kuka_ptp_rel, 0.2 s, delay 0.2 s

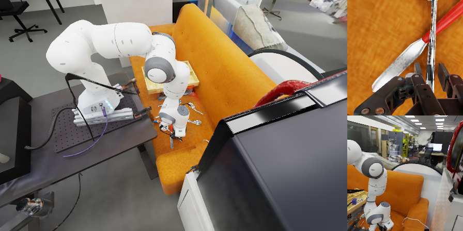R joints -33 81 3 -110 12 185 25, 341 -197 22, -7 10 -99, 94 33 -4, 28. Camera 78 -663 1038, 27 52 -81, 89 -46 0

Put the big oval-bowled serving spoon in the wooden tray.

PTP_REL {A1 -0.02, A2 0.05, A3 0.01, A4 -0.02, A5 0.00, A6 0.06, A7 -0.01}
GRIP(22.9)
